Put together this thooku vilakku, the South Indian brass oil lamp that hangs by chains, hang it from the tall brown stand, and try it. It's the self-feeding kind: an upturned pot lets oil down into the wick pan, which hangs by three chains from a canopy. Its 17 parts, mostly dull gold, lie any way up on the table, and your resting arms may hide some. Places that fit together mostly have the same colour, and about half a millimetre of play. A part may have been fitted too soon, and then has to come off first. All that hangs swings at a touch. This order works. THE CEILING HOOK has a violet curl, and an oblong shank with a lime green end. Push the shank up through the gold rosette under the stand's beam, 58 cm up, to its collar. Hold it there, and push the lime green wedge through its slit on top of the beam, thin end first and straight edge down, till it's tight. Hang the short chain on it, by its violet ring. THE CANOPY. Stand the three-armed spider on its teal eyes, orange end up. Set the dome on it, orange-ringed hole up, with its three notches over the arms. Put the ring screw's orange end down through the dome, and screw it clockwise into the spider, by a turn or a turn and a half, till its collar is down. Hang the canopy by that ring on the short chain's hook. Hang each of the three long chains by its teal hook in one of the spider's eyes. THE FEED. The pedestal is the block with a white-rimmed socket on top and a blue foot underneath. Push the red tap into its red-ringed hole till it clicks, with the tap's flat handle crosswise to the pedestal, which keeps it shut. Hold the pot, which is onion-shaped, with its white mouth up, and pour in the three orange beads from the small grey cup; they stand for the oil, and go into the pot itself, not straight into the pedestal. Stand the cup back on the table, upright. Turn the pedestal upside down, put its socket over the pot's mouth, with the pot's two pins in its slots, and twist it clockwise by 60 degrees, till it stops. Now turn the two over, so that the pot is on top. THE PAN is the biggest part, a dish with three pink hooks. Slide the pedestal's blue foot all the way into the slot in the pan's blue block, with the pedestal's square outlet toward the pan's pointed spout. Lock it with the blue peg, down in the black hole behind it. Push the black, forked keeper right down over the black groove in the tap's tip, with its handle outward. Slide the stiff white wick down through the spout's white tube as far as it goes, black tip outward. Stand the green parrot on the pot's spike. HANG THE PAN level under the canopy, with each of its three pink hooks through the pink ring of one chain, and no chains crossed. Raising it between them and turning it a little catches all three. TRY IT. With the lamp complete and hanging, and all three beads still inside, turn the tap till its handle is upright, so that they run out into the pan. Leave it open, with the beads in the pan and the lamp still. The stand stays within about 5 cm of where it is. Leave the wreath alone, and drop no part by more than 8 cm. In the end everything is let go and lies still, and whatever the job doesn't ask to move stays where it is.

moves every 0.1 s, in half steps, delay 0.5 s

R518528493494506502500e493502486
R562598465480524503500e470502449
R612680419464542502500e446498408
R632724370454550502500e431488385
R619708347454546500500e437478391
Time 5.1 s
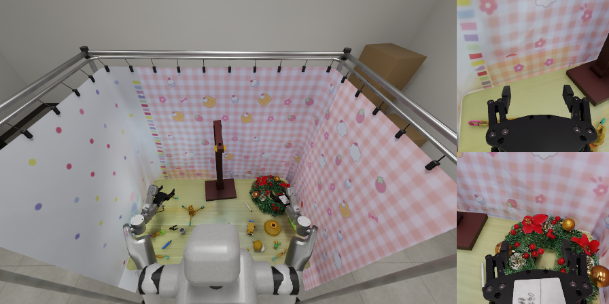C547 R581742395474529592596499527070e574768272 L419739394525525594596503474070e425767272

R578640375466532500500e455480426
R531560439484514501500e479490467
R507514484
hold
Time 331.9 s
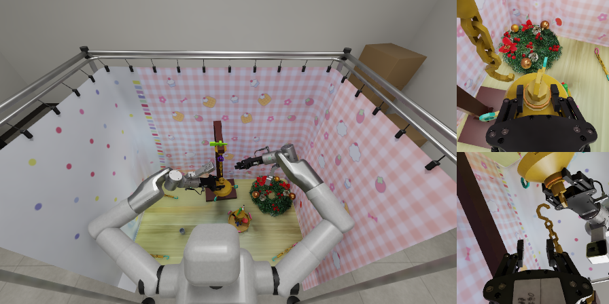C547 R518685396414549511468463413030e607670319 L501705382582549530534501406036e385690316

hold
hold
hold
hold
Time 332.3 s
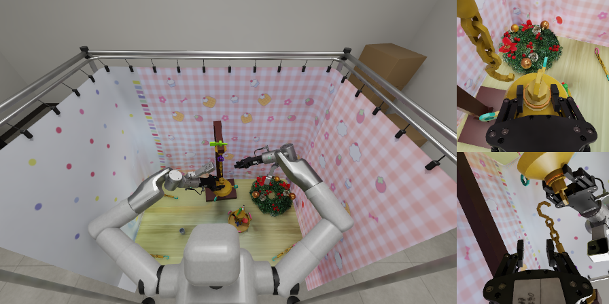C547 R517685397413548511468462413030e607669320 L501705382582549530534501406036e385690316

hold
hold
hold
hold
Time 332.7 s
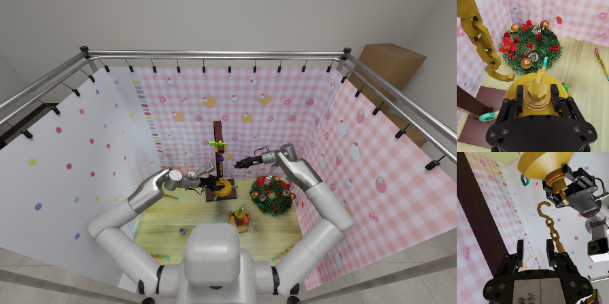C547 R517685397413548511468462413030e607669320 L501705382582549530534501406036e385690316

hold
hold
hold
hold
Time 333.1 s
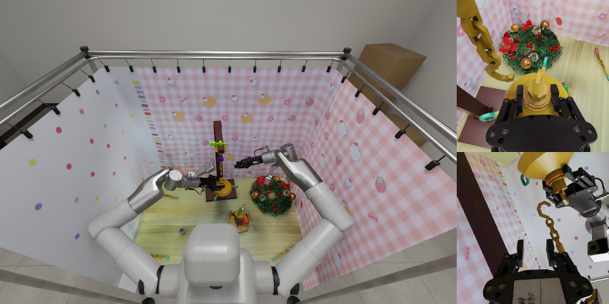C547 R517685397413548511468462413030e607669320 L501705382582549530534501406036e385690316

hold
hold
hold
hold
hold
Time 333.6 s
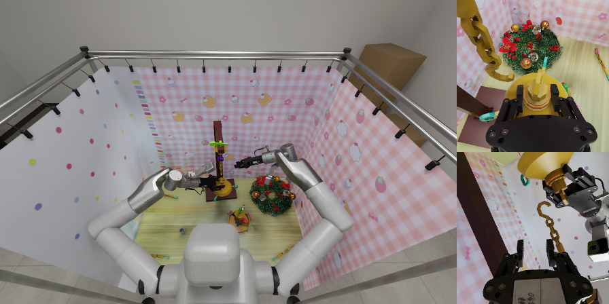C547 R517685397413548511468462413030e607669320 L501705382582549530534501406036e385690316

hold
L499498516
L497498530
L497498532498500500490
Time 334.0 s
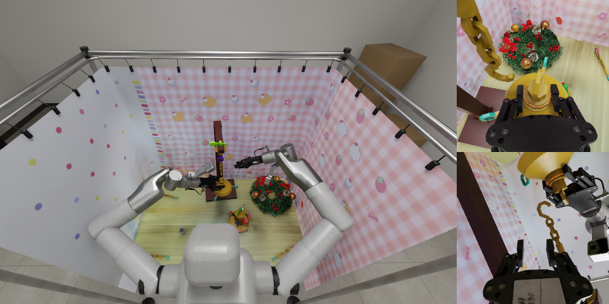C547 R517685397413548511468462413030e607669320 L501705382582549530534501406036e386689316

L499500528
L499500516
L499502512
L499502514
L499504512
L500506508
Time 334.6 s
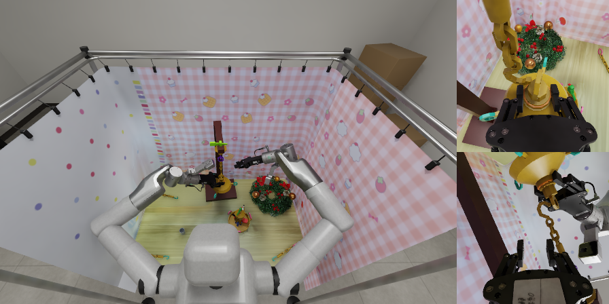C547 R517685397413548511468462413030e607669320 L501705387581549530534501406036e387689318

L500510506
L500512504
L500510502498490500490
L502508500498482500490
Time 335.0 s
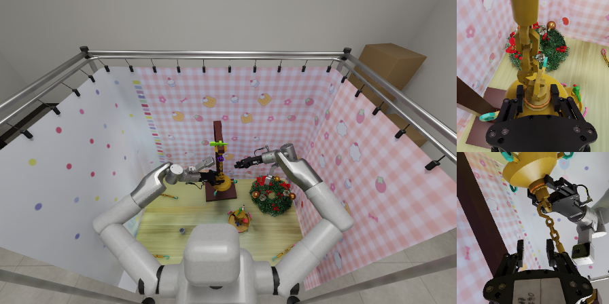C547 R517685397413548511468462413030e607669320 L501706390581549530535501406036e388689320

L500504496500476500490
L500502496500472500490e494520496
L500500492500470500490e498520500
L502500492500472500490
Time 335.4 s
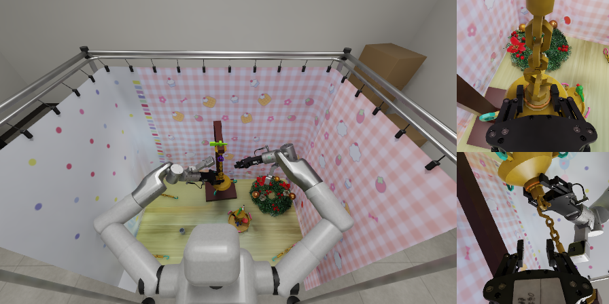C547 R517685397413548511468462413030e607669320 L500708392581549532536501407036e388690320

L504500492502486500490
L504500492
L502500496
hold
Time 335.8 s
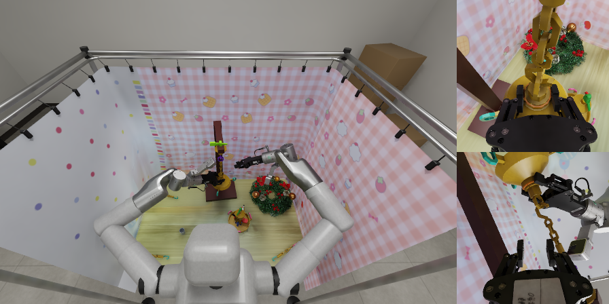C547 R517685397413548511468462413030e607669320 L500709393573550547554500416036e388692320

hold
L500500498500500500514
L500500498500500500512
L498500500498500500509
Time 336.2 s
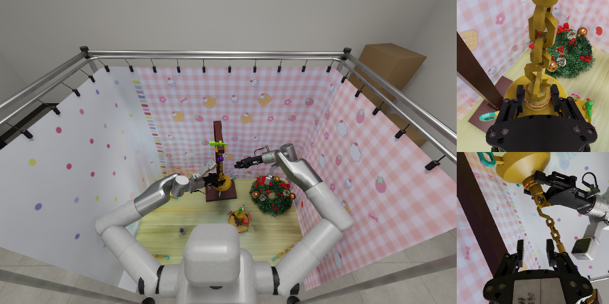C547 R517685397413548511468462413030e607669320 L501709392568549554562501421036e388693320

L498502500
hold
hold
hold
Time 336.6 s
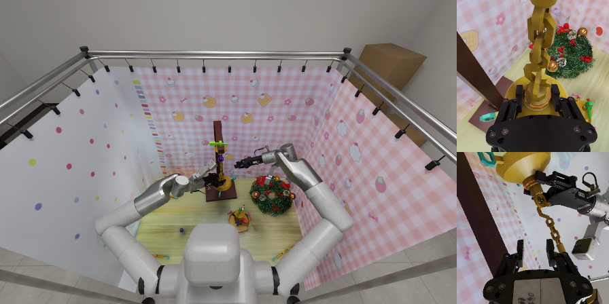C547 R517685397413548511468462413030e607669320 L501708392568549554562501421042e388693320

hold
hold
hold
hold
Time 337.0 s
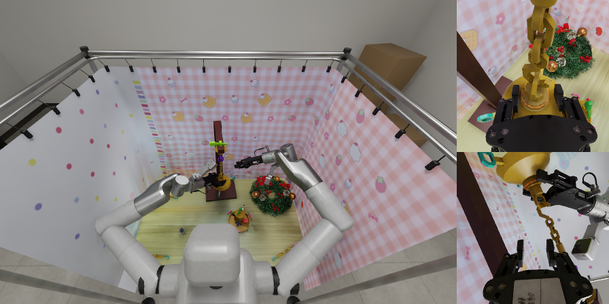C547 R517685397413548511468462413030e607669320 L501709392568549554562500421047e388693320

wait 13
R518516511502502504500 L479486483
R533530521502504508500 L457472468
R533530519498506506500 L467474479
R529526517500506504500 L462504494502506508500
R529524519502504506500 L450530500497512516500
R533530519500506506500 L440532507495508516500
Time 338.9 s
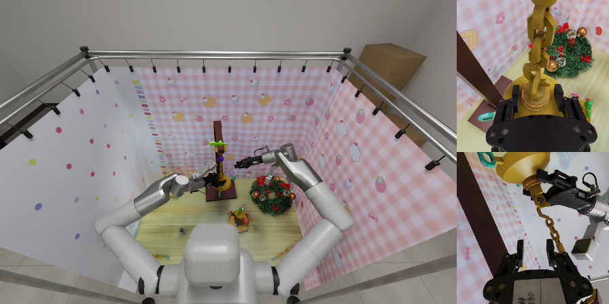C547 R517685397413547511469463413030e607669320 L500708391568550554562500421047e387693319

R533530519500506506500 L445538512495508516486
R533528519500506506500 L447546516495512516486
R533530519500506506500 L445550518495512518491
R525522513500504504500 L461534514497506512500
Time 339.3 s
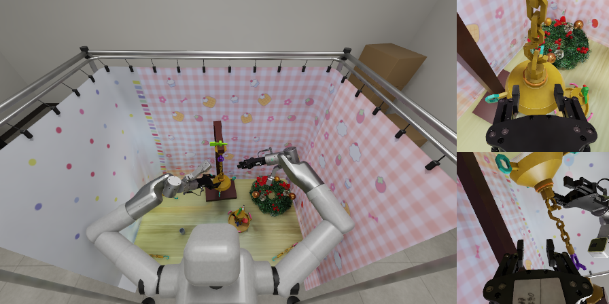C547 R522689400411544514468463413030e609673319 L492707387568552551558502419047e383692313

R527522513500504504500 L463534514497508512500
R529522517500506506500 L455544514495512516500
R535530522500506506500 L447550518495510518500
R525522515 L467532513497508512500
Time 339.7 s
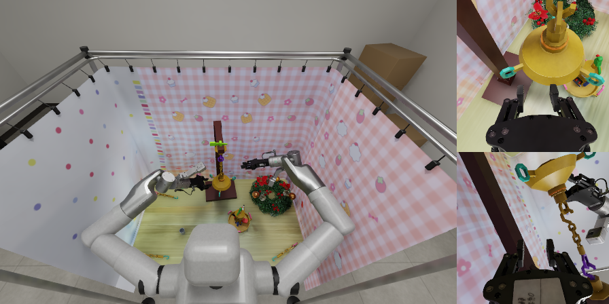C547 R527694404410540517467462413030e611676319 L481716389565562543551507414034e381692310

R525524515500506504500 L467534513495508512500
R529524515502506506500 L457542516497512516500
R535528518500506506500 L449550518495512518500
R527522513 L467534513495508512500
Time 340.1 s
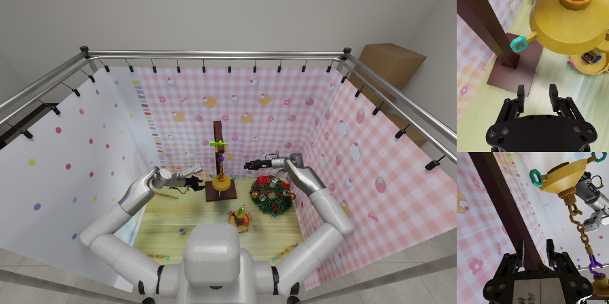C547 R531698407409537519467462414030e612679318 L471724392561570537543509410033e381692309

R525522515500504504500 L467534513497510512500
R527524517500506504500 L457542514497514516500
R531530517500506504500 L449552516495512518500
R526522511 L467534513497508512500
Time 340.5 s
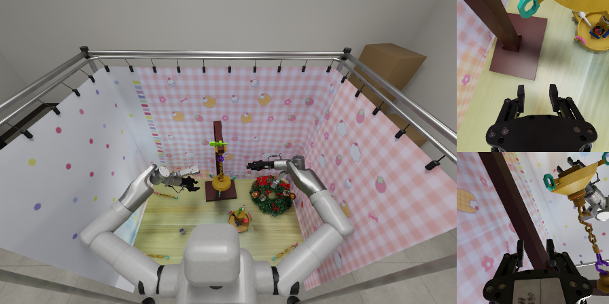C547 R536702410408533521466462414030e612681319 L463733395556577530535511407033e382690310

R527524513500506504500 L467534513497508512500
R529524517500506506500 L457542514497512516500
R533530517500506506500 L449552516495514518500
R525524513 L467536513495510514500
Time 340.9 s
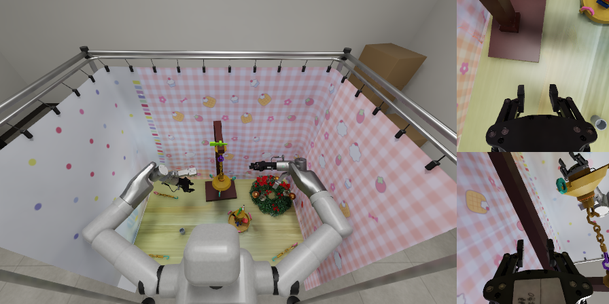C547 R540706413408531524465461415030e613684319 L454741397550583524526512404033e383689313

R512514505 L467538513495508514500
R504504502 L459546514495512516500
L449554514495514518500
L466538508495510512500
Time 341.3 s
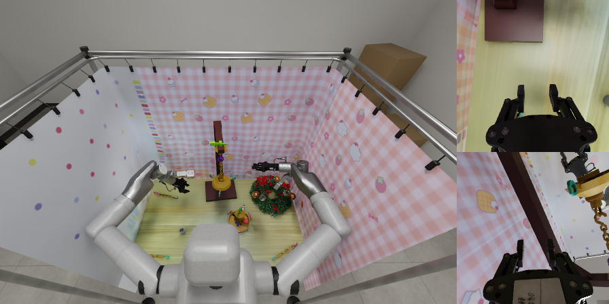C547 R544710416407527526464461415030e613686320 L445749400542589519518512402033e385689316

L466538510495508512500
Re502512500 L457546514497512518500e525492527
Re502512500 L451556514495514520500e531492531
L463536512495510514500
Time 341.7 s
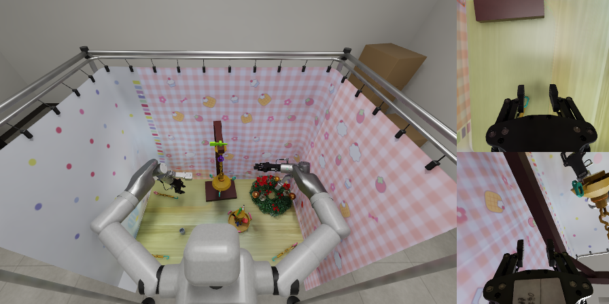C547 R547712417408526528464460416030e613687320 L437757403534593513509511401033e388688320

R506500500 L463534512495508514500
R506500500 L455546514495512516500
L453554512495514518500
L466540508497510514500
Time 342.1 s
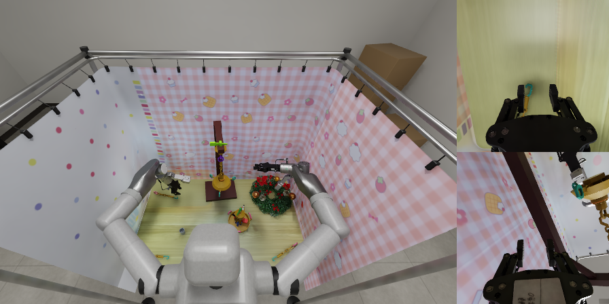C547 R546712417408527527464460416030e613688320 L428766405525597508500508400033e392689324

L474532509498508510500e527500521
L473530511498508510500e529498523
L472526509497508512500
L480520507498506508500
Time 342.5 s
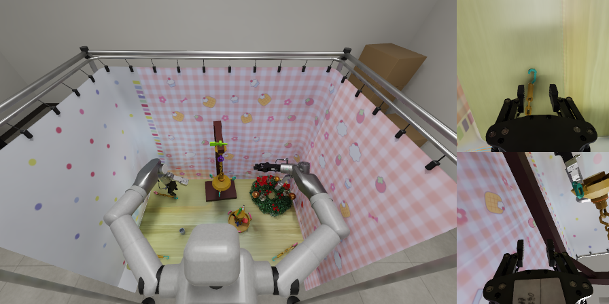C547 R547712417408526527464460416030e613688320 L419773408514599504491505401033e397689329

L486520505498504506500
L490516504498504506500
L492514502498504504500
L492512502500504504500
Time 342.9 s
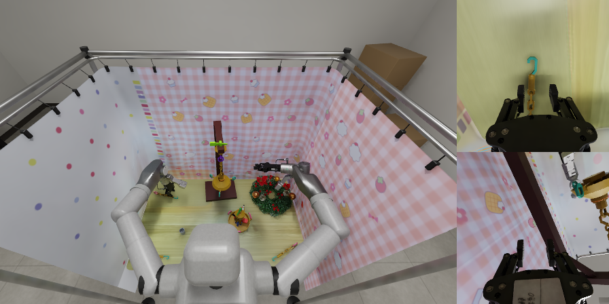C547 R547712417408526527464460416030e613689320 L413780410507600501485502401033e402691333

L492512502e512498509
L494512502498504504500e516500509
L490508504498504506500
L498506502
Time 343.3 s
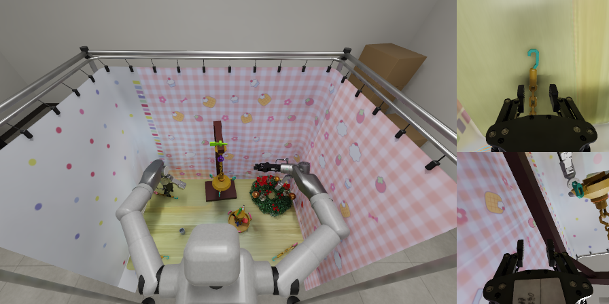C547 R547712417408526527464460416030e613689320 L409783411503600500482501402033e405692335

L502506500
L502504500
L504502500
L504502500
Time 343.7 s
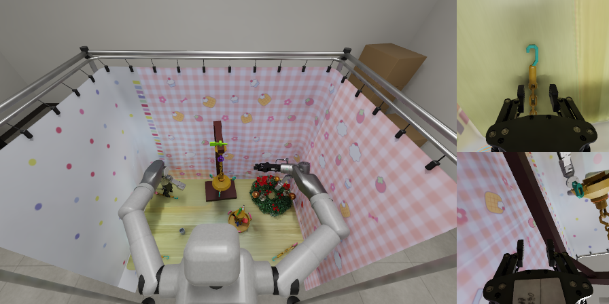C547 R547712417408526527464460416030e613689320 L407784412500600499481500402033e406693337

L504502500
hold
hold
hold
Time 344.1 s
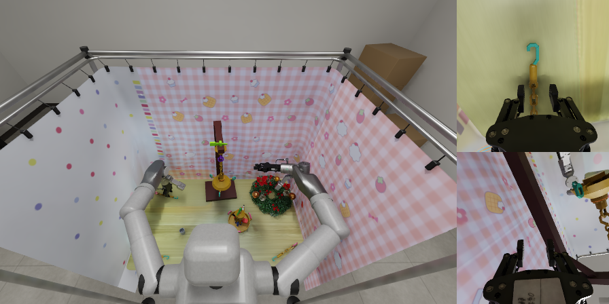C547 R547712417408526527464460416030e613689320 L407785412500600499481499402033e407693337

R496500502e500502502
R490502504498502504500e500508502
R480506505498502508500e500514504
R472510505495502512500e498520506
R464514508493504514500e498526506
R454516508489506516500e498532506
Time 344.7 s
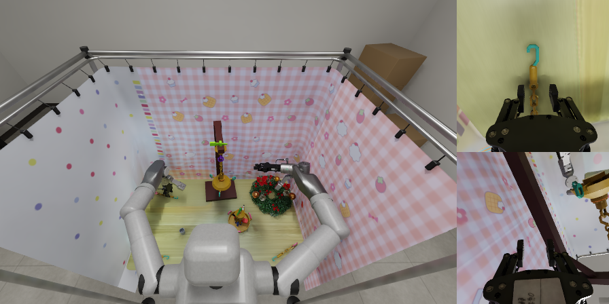C547 R547712417408527528464460416030e613689320 L407785412500600499480499402033e407693337

R446518508487506517500e498540506
R444520506485508519500e496546506
R442522505483510521500e496552502
R444524502481510523500e496556500
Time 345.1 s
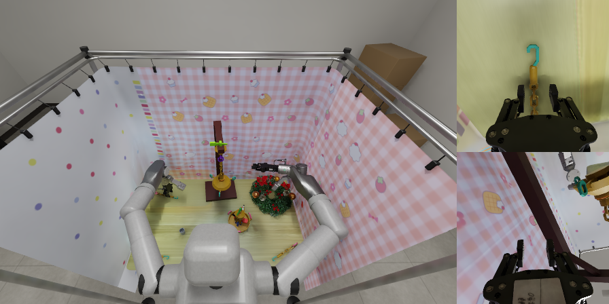C547 R543713419407521530464456418030e613692321 L407785412500600499480499402033e407693337

R450526500477510525500e496560496
R454530496473510525500e494564492
R460532492471512525500e497566484
R468534489469514525500e497568476
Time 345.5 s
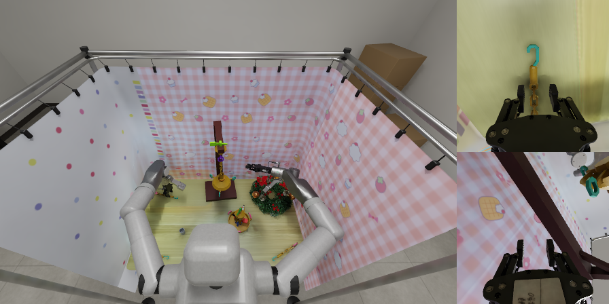C547 R534717421407513535464444425030e613700321 L407785412500600499480499402033e407693337

R477538483465514522500e497570470
R487540479465512520500e496570464
R497542474463512520500e496568458
R505544468463512518500e496564450
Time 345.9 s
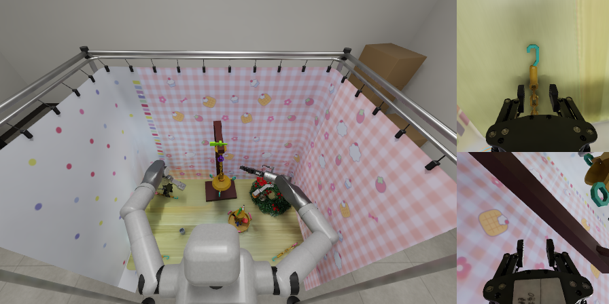C547 R527722422410504543468427440030e612712319 L407785412500600499480499402033e407693337

R514546459463510514500e497560442
R522548451463510512500e497554436
R530548445464510510500e497548430
R535550439464508506500e497542426
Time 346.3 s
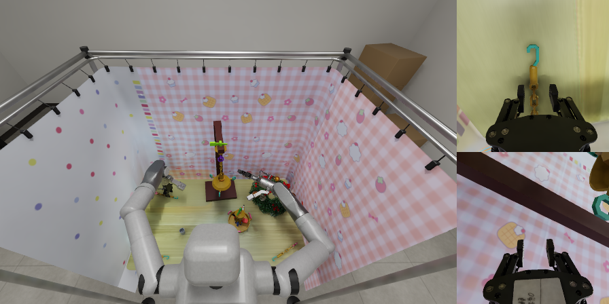C547 R524730420415504552474411464030e612725312 L407785412500600499480499402033e407693337

R539548434466506504500e497536424
R541546426470506503500e498528420
R546546420470506499500e498520418
R546544416470504495500e498512420
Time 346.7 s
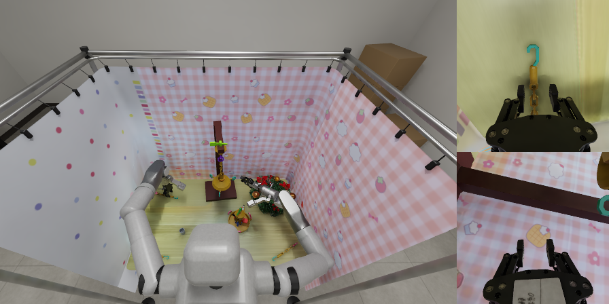C547 R529739412419512558480402492030e612736300 L407785412500600499480499402033e407693337

R546540414472502493500e497504422
R546536412476500491500e497498424
R544536412476500489500e497494426
R542532414479500487500e497488432
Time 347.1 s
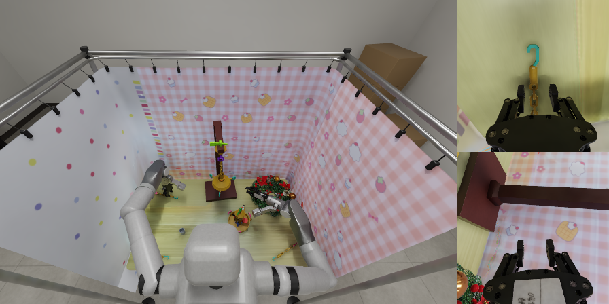C547 R538749397422526557480403516030e612742285 L407785412500600499480499402033e407693337

R540526416481498485500e497484436
R536524419481498485500e497482442
R533520425483498485500e496482448
R529518431485498487500e496480454
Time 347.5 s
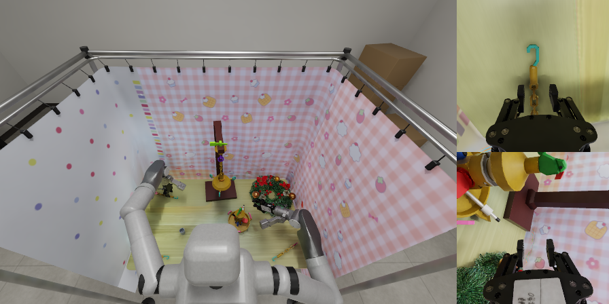C547 R548757380425542551473410535030e613742270 L407785412500600499480499402033e407693337

R525514441488498489500e498482460
R520512449488498489500e497484468
R516508459490498492500e497488476
R511504472494498494500e497490482
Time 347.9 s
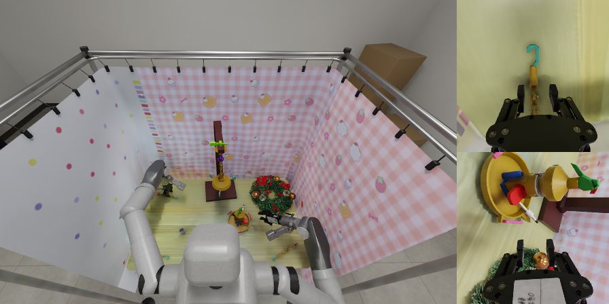C547 R556763363430558542462420546030e613738258 L407785412500600499480499402033e407693337

R507502484e497496488
R502500494e496500494
hold
hold
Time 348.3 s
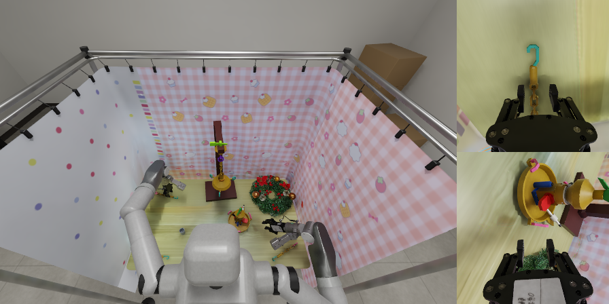C547 R561765351435567534454428552030e613735251 L407785412500600499480499402033e407693337

hold
hold
hold
hold
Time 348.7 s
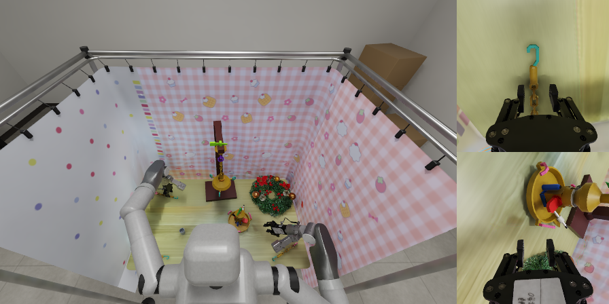C547 R562766348436570533451430553030e613733250 L407785412500600499480499402033e407693337

hold
R506510492494504496500e502494496
R523534475483510487500e507478486
R542562452469516475500e515454479
R559578429460518462500e523434477
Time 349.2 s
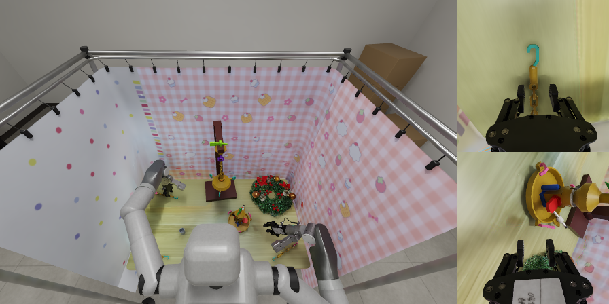C547 R562766348436569533452430553030e612733249 L407785412500600499480499402033e407693337

R566578411456518458500e525424481
R564566405458518458500e523422487
R556550410462514460500e520428495
R541534426469510469500e518442503
R524520453483504481500e512462505
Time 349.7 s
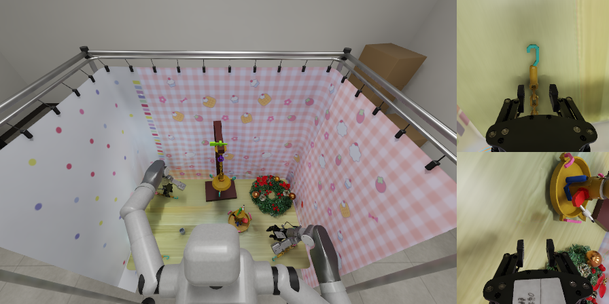C547 R569775342448581527450446568030e614728246 L407785412500600499480499402033e407693337

R509508480492500492500e506482502
R500502496
hold
hold
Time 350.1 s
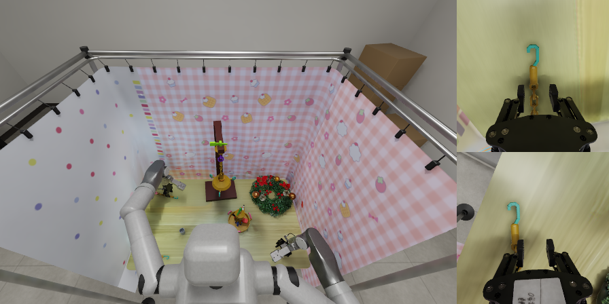C547 R582787324476597507451482585030e618715243 L407785412500600499480499402033e407693337

hold
hold
hold
hold
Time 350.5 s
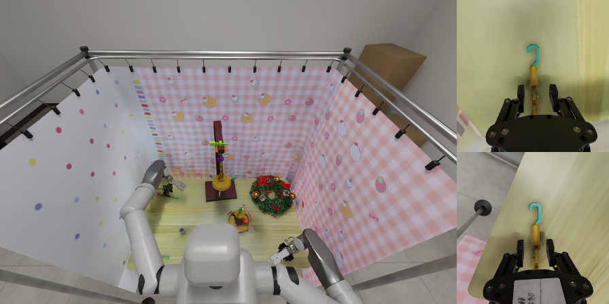C547 R584789320482598502451490587030e619711244 L407785412500600499480499402033e407693337

hold
hold
R496516502500500498495 L500518502496500504492
R492534504498500496495 L502534506492498508492
R490540498 L506542502492498506495
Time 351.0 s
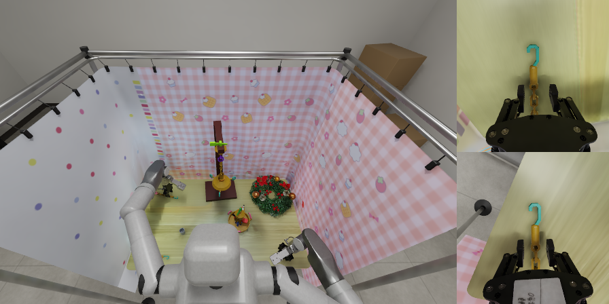C547 R584789320482598501451490587030e619710245 L407785412500600499480499402033e408694338

R494538498e515484527 L504540500494498504500
R498522496e509486516 L498536498
R500508494 L500536498
L498520500
L500508500
R502500498500500500479 L502500500500500500480
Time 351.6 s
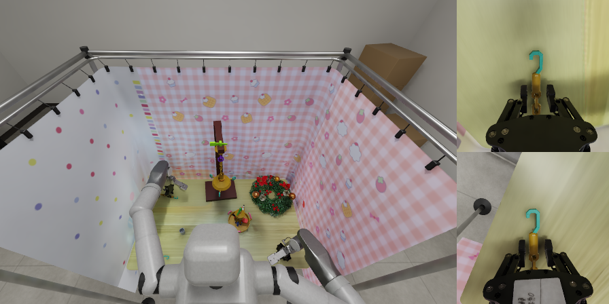C547 R582795321484599502451491586026e621709248 L408791413496600495481494402026e414700341

R502500498500500500479 L502500500500500500480
R502500500500500500488 L500500500500500500488
R500500500500500500494 L500500502500500500495
R500500500500500500494 L500500502500500500495
